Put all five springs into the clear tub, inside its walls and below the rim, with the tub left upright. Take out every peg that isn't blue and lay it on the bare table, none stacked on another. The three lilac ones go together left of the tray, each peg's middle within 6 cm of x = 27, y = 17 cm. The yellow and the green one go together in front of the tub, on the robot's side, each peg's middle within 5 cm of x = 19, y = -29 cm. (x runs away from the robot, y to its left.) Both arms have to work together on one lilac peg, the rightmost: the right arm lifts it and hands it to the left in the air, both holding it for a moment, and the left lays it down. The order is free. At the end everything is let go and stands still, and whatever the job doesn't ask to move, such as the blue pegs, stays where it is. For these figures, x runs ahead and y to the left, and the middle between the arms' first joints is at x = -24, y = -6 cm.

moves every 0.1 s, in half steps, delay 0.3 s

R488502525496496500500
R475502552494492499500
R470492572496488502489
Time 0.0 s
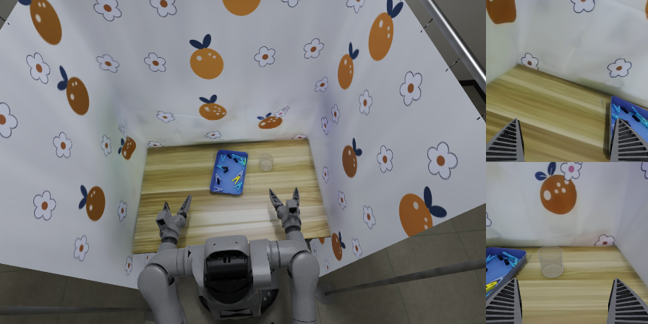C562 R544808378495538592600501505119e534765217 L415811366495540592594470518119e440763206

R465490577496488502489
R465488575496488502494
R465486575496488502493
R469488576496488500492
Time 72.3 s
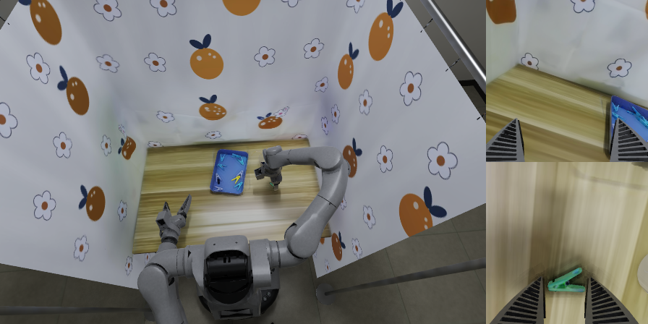C562 R537845400511599503480500598055e581715355 L415811366495540592594470518119e440763206

R500488500
R498476500
R484456503498498500500
R470444503498496502500
R443456509500492504490
R427478510499490506490
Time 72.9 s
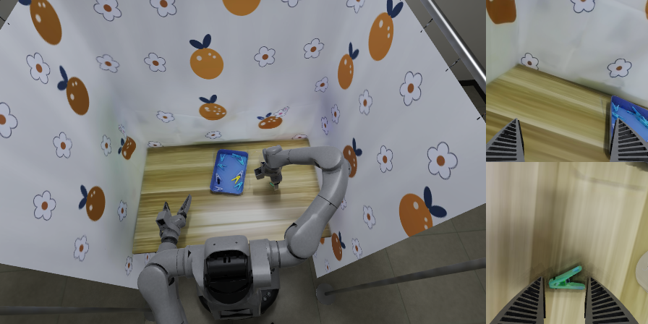C562 R537842399512599502479500598055e580714355 L415811366495540592594470518119e440763206

R427492508497490506500
R427496504498490504494
R423496503498488504493
R426496502496488504500e464522521
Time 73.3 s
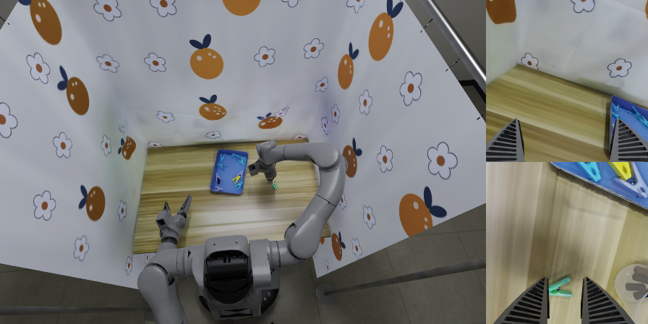C562 R527836402510599503474500597044e576711358 L415811366495540592594470518119e440763206

R426498502496490506493e464524519
R429500504498490504493
R429498504498488504500
R425496504497488506492
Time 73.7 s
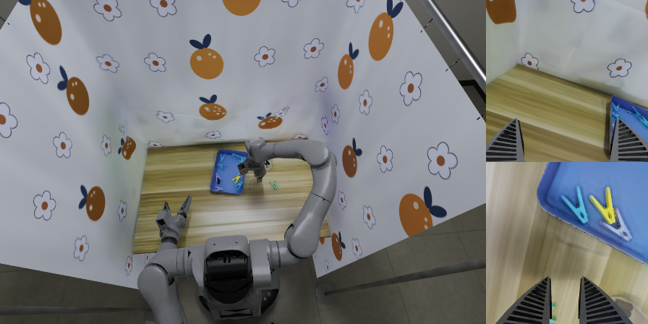C562 R512834403507600502467500594036e568713362 L415811366495540592594470518119e440763206

R423496505497488506492
R425496506498488504500
R425500506500488504491
R429502506500490504491e459528511
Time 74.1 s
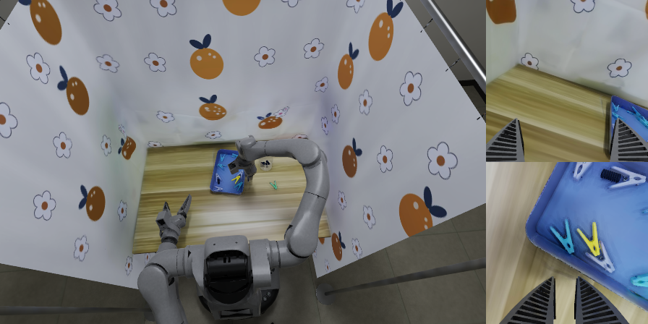C562 R499834405503600502460500592024e560715365 L415811366495540592594470518119e440763206

R440502503498490504495e465530509
R460504499498494502500
R474514498
R482522498
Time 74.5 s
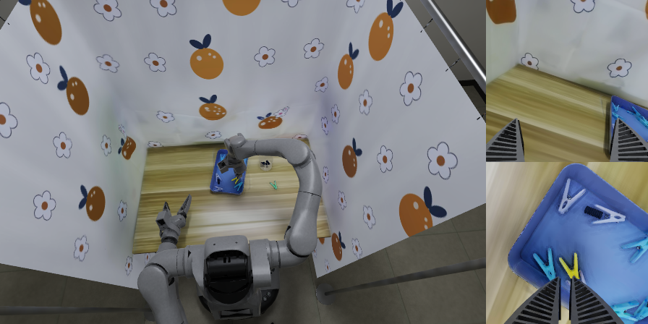C562 R486833407501600502454498589012e552718367 L415811366495540592594470518119e440763206

R486524501500498502500
R486520501
R488516501
R490512501
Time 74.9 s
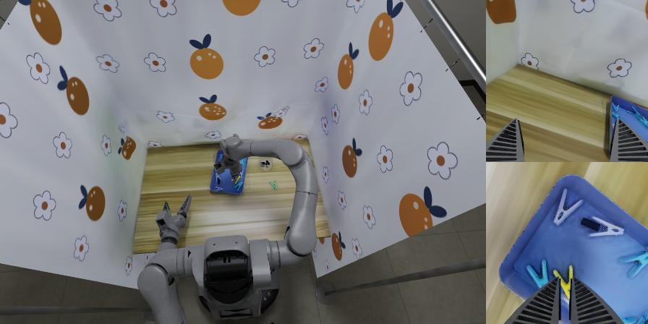C562 R481837406500600501452499588012e548722368 L415811366495540592594470518119e440763206

R492510501500498502500
R492508501
R494508501
R494510501
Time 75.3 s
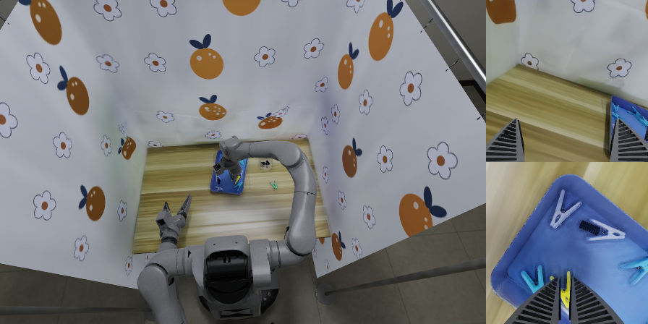C562 R479840407500600501451499587012e547725368 L415811366495540592594470518119e440763206

R494508499
R496504500
hold
hold
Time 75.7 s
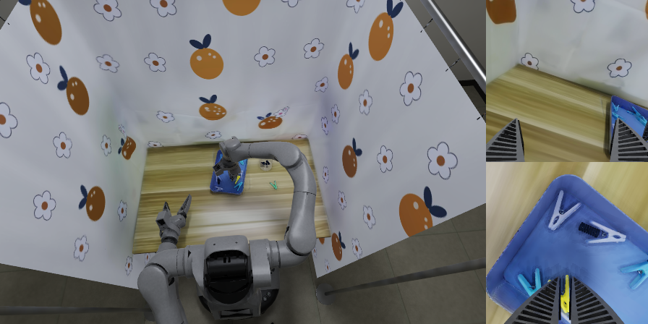C562 R478842407499600501451499587012e546726368 L415811366495540592594470518119e440763206

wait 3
R498502502500498500500
R496506502
R498508498
R502510498
R502512500
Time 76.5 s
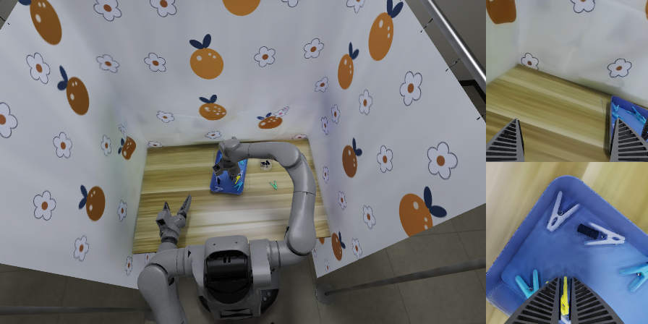C562 R478842407499600501450498587012e546727368 L415811366495540592594470518119e440763206

R500512500
R500510500
R500510500
R500508500
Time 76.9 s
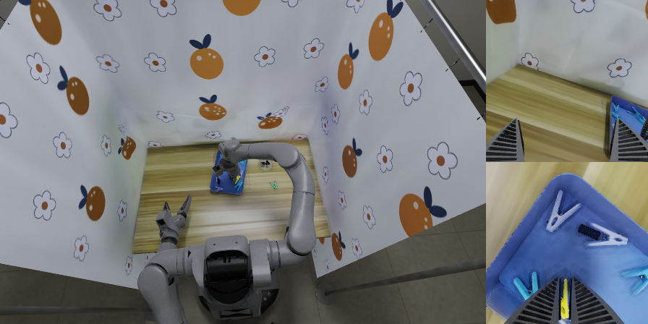C562 R478844407499600501450498587012e546728368 L415811366495540592594470518119e440763206

R500506500
R502502500500498500488
R502500500500498500488
hold
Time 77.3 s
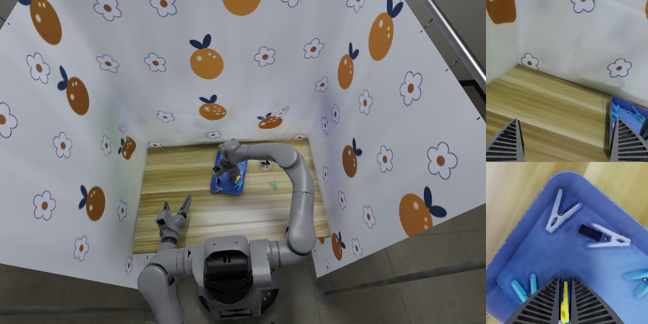C562 R478845407499600501450498587012e545729368 L415811366495540592594470518119e440763206

hold
hold
R502496500
R500492500
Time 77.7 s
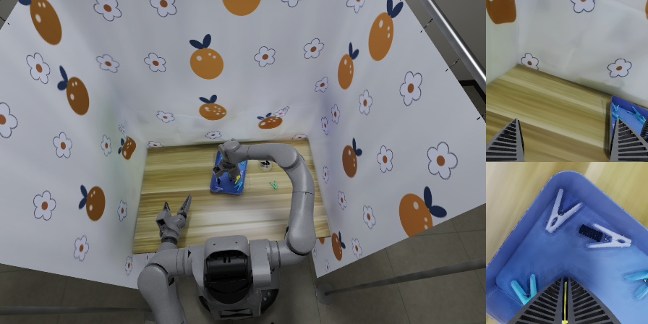C562 R478846407499600501450498586003e545729368 L415811366495540592594470518119e440763206

R500482502
R500476500
R498466500
R496460498
R496450500
R498446500
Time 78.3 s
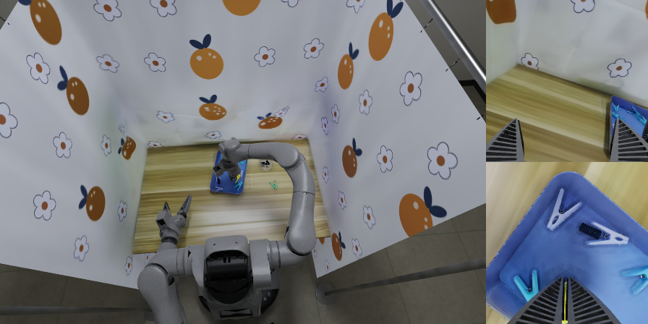C562 R478843407499600501449498586003e546727368 L415811366495540592594470518119e440763206

R496464500
R496484500
R496494496
R496496496
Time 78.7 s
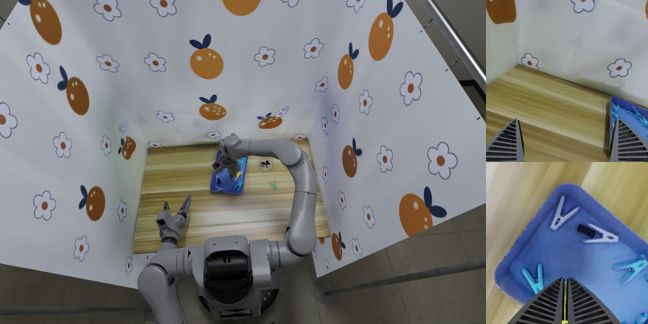C562 R478835407499600502449498586003e547722368 L415811366495540592594470518119e440763206

R496496496
R496496496
R498498498
hold
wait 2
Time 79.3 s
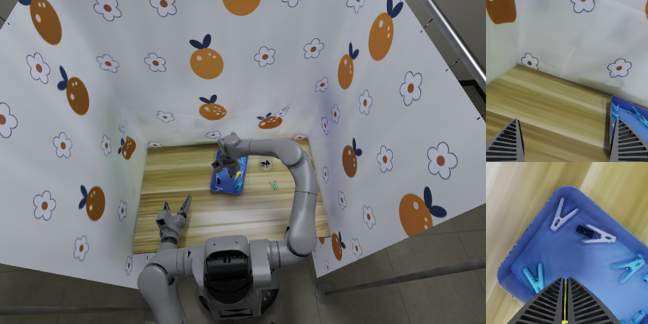C562 R478834407499600501449498586003e548721368 L415811366495540592594470518119e440763206

R515494493500490498497
R531490487500480498497
R550488482500468496497
R558486479500464496497
R558488477500460496497
R560492477500460496497
R560498475498460496497
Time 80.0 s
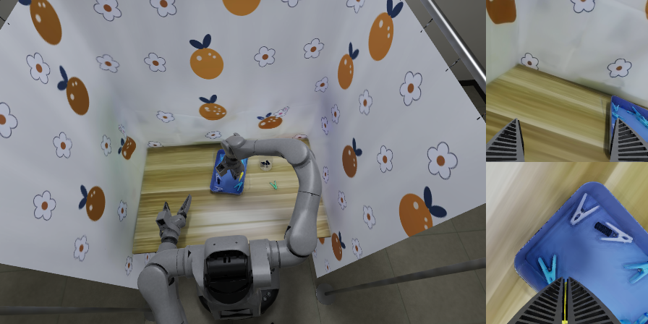C562 R484832403501600501437500577003e553717367 L415811366495540592594470518119e440763206

R561502473498460496497
R559508473498460496497
R558512475498460496497
R556516475498460496497
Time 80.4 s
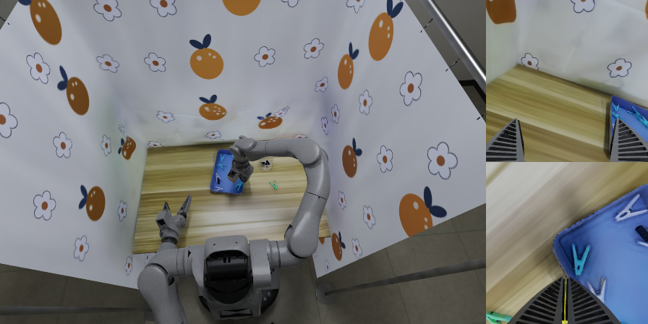C562 R496831398504600501418503557003e563712364 L415811366495540592594470518119e440763206

R555518473498460496497
R557520473496460498497
R557522473496460498497
R552520474496464496497
